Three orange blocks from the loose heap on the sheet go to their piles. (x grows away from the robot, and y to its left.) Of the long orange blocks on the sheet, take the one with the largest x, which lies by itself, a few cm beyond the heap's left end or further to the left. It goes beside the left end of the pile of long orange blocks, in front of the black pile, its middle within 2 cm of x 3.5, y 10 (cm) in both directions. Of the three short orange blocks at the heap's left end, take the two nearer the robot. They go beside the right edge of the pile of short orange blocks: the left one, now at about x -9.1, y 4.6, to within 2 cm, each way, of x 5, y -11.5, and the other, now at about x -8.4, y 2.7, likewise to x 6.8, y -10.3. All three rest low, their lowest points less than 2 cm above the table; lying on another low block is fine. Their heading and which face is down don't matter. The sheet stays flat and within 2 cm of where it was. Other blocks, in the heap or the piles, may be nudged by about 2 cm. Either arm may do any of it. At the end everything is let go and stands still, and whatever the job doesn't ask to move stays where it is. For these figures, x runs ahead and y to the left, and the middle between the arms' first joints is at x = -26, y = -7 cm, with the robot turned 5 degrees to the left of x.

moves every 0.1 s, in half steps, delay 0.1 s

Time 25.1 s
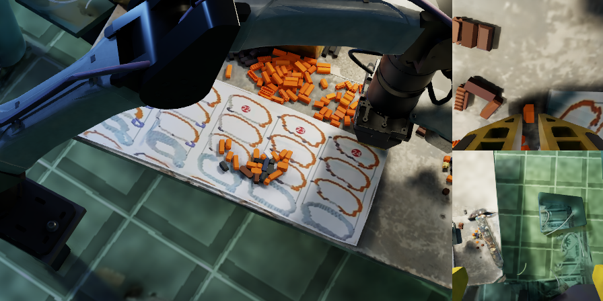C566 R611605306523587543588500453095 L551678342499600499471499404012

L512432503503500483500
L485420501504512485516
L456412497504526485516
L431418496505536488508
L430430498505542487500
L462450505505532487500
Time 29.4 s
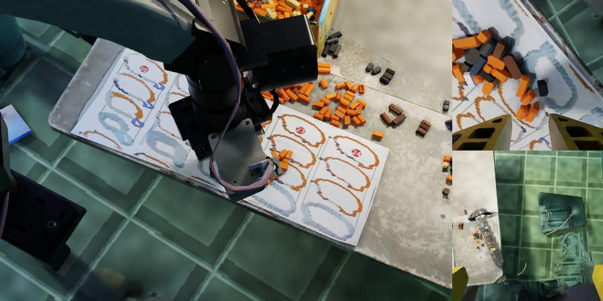C566 R611605306523587543588500453095 L502673334505600501409504458027

L504522503498504510500
L506520504499502507500
L506518504499500507500
L505514502
L505508502
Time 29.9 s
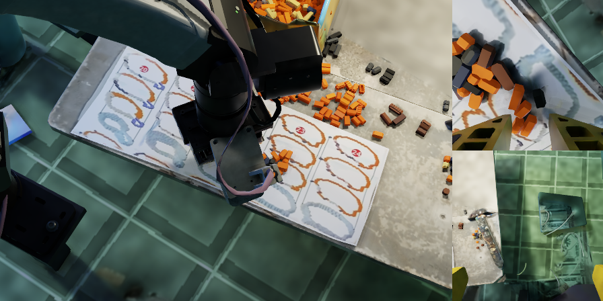C566 R611605306523587543588500453095 L502677334500600500408500460027

L506504504
L506504504
L506504504
L504506503
L498504501
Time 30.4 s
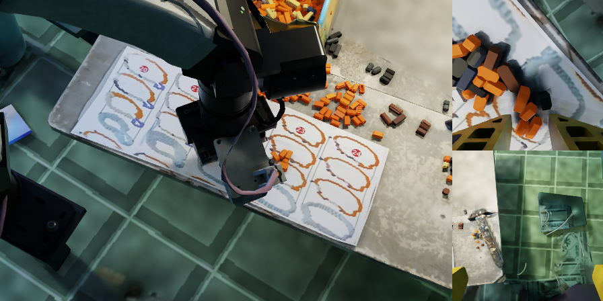C566 R611605306523587543588500453095 L503677334500600500408500460027

L496502502
L498500501
hold
hold
hold
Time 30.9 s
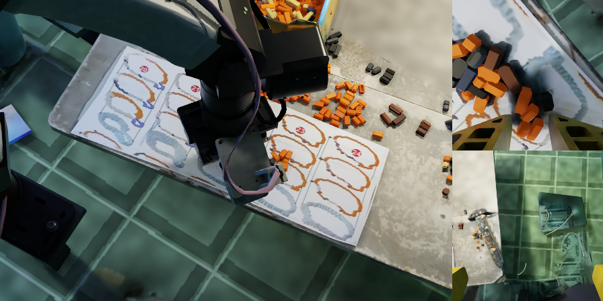C566 R611605306523587543588500453095 L503678334499600500409499460027

hold
hold
hold
L501500497500484500500
L503500496500468500500
L505500496500452500500
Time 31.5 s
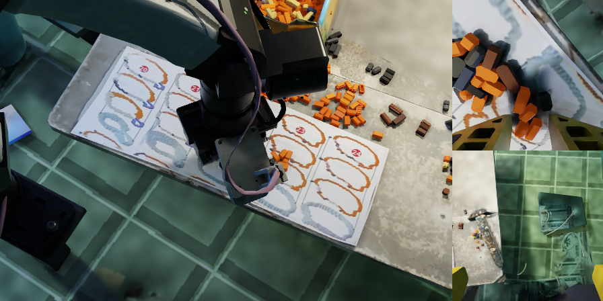C566 R611605306523587543588500453095 L503678334499600500411499455028

L507500496499444498500
L508500494499442498500
L508500494499440498500
L510500493500440500500
L510500493499438498500
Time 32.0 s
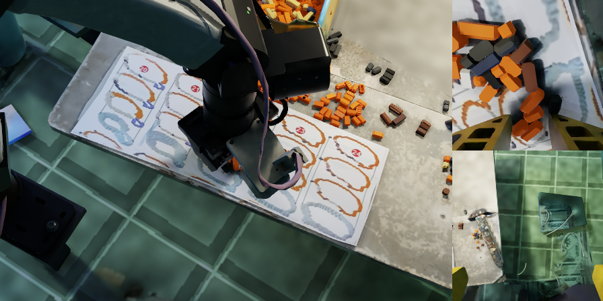C566 R611605306523587543588500453095 L503678335499600499428499431028

L508500494499456498500
L505500493499472498500
L505500493499486498481
L505500493499492498481
L505500493501496497490
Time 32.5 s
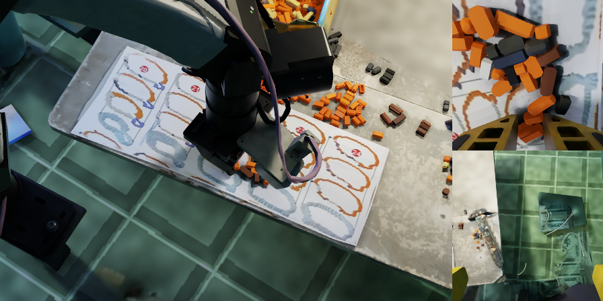C566 R611605306523587543588500453095 L504678335499600499444499417015

L505500493
L505486493501498493500
L505472496503500488500
L507454501505500482500
L512438503506500475500
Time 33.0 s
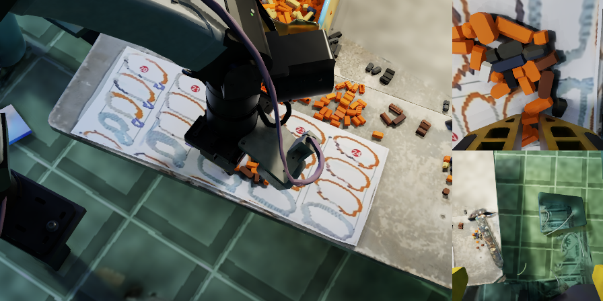C566 R611605306523587543588500453095 L505676334502600500446501416011

L507452501504500480500
L500474500502500490500
L493494499
L492498497
L492498497
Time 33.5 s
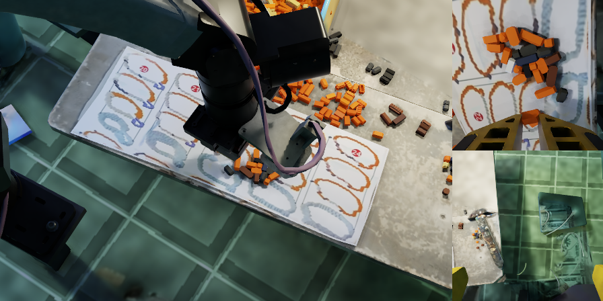C566 R611605306523587543588500453095 L506670334509600502446506416011

L492498497
L493498499
L497496499
L500494500
L500496500
hold
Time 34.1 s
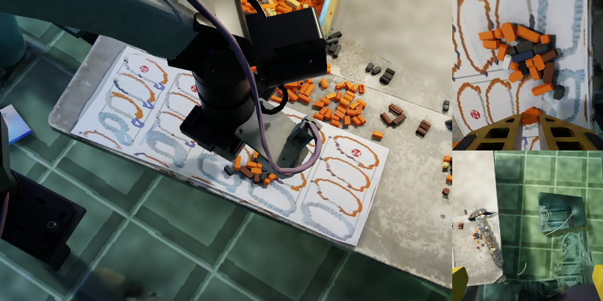C566 R611605306523587543588500453095 L505670334509600502446506416011

hold
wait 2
L529496508499492503500
L557492517496482506500
L570490520496478506500
L578494524496472506500
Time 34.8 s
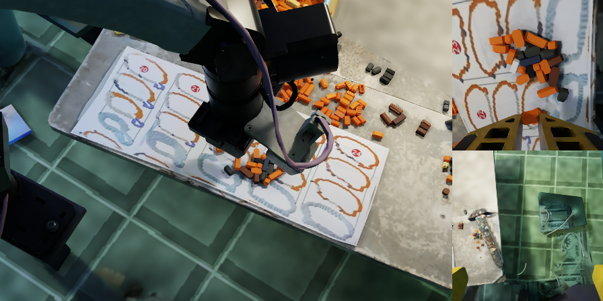C566 R611605306523587543588500453095 L512668336509600502450506413011

L573498522495470509500
L569500522495470512500
L572504525495468509500
L571506528495466509500
L566508526495468509500
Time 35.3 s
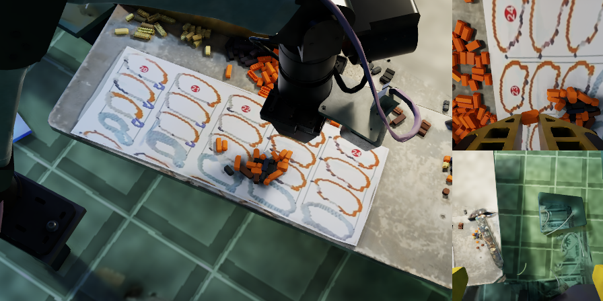C566 R611605306523587543588500453095 L527666339507600501463504407011

L569516528495468509500
L568520529495466509500
L564524527497468508500
L552536524495468509500
L536542520496472511500
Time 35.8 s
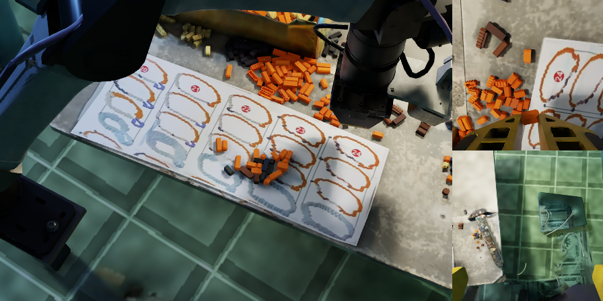C566 R611605306523587543588500453095 L545667344508600501481503402011

L528546520495474512500
L522546518496478511500
L517540516496480511500
L508532512497486508500
L503532510497488508500
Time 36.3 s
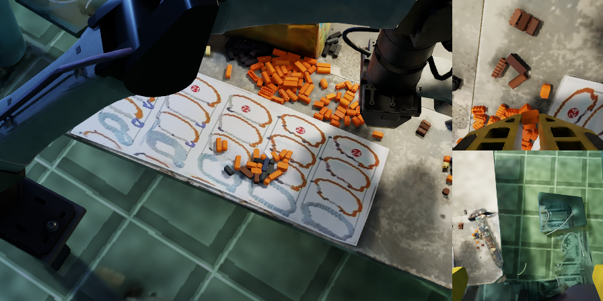C566 R611605306523587543588500453095 L551671346505600501491501400011

L495534509497492508500
L500540509497492508500
L501544511497494508500
L503544510497494508500
L501540511497494508500
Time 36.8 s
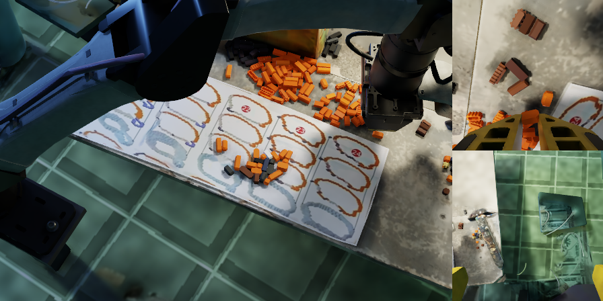C566 R611605306523587543588500453095 L552674346502600500494500400011

L500532509498494505500
L498526510498496505500
L498524510498496505500
L498524510
L500524509
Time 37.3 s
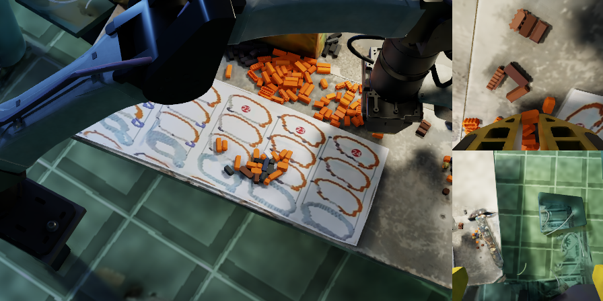C566 R611605306523587543588500453095 L552675346501600500495500400011

L498524510
L497522508
L497514504
hold
hold
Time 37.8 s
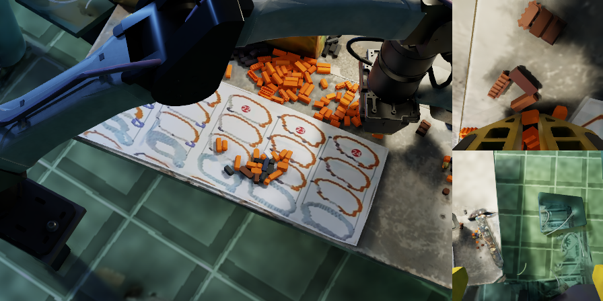C566 R611605306523587543588500453095 L551678347498600499497499400011

hold
hold
hold
L499500498500500500506
L499500498500500500506
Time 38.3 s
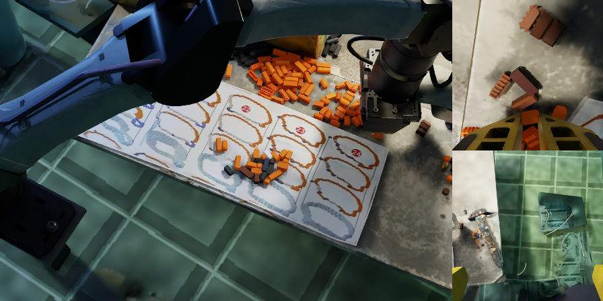C566 R611605306523587543588500453095 L551678347499600499497499400012

L502488499500500496505
L506474499501500493500
L510452502503500488500
L512430503505500482500
L485392496505500482500
L455358489505500482500
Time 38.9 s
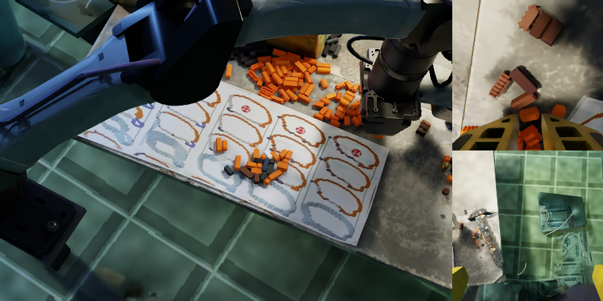C566 R611605306523587543588500453095 L551676347500600499497499400017

L460372491506500484500
L484406494506500484500
L500456500504500489500
L496490502
L496494502
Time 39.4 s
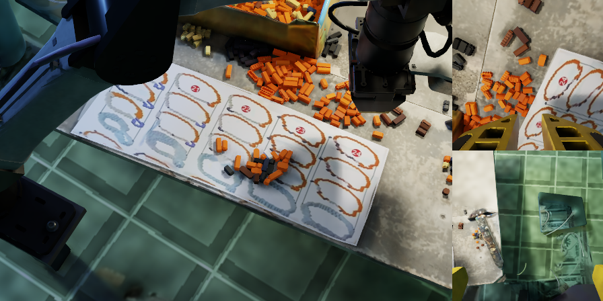C566 R611605306523587543588500453095 L546661346505600500497501400017

L496492500
L500488500
L504484503
L506482504502500495500
L504482503
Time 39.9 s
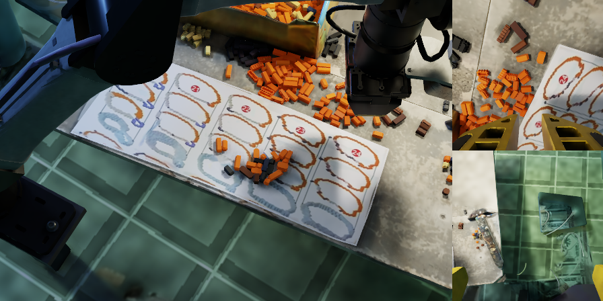C566 R611605306523587543588500453095 L545662346504600500497500400017

L503482501
L503486501
L503492501
hold
hold
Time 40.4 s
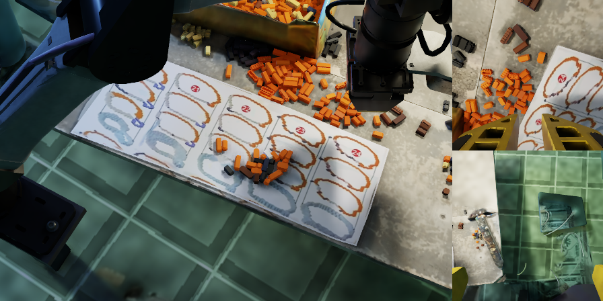C566 R611605306523587543588500453095 L545660346506600501497501400017

hold
hold
L498504501
L498506501
L498506501
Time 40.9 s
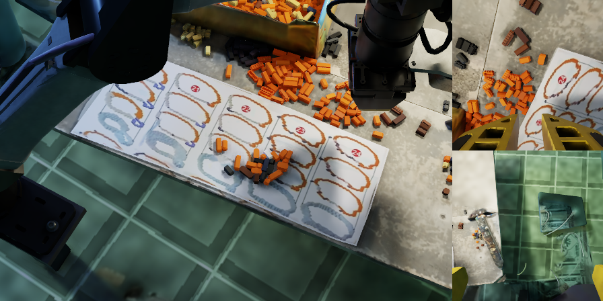C566 R611605306523587543588500453095 L546659346507600501497501400017

L498506501
L497508499
L497508499
L497508499
L497508499
